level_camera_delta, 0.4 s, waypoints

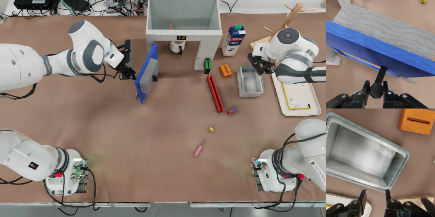R 533 921 592, 19 96 22, -45 -11 88, 34. L -160 833 492, 41 91 -1, 4 -3 -100, 23. Camera 1043, -1 94 35, 100 1 0

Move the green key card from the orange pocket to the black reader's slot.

R452480505489491466501 L489500508501499501477
